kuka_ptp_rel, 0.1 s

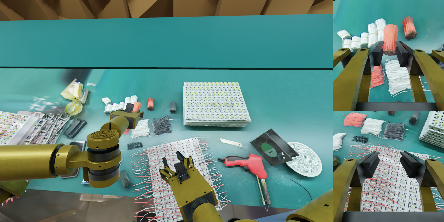R joints -22 84 4 -105 28 94 82, 414 -48 111, 60 30 -74, 44 -90 0, 44. L joints 19 91 6 -62 -33 83 -82, 631 142 84, 65 13 -75, -4 -98 -21, 26. Camera 296 -59 626, 53 7 -84, 6 -100 -4

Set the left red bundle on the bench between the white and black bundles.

R: GRIP(46.2)
L: PTP_REL {A1 0.38, A2 0.12, A3 0.01, A4 -4.97, A5 -0.38, A6 5.73, A7 -4.52}
L: GRIP(12.6)
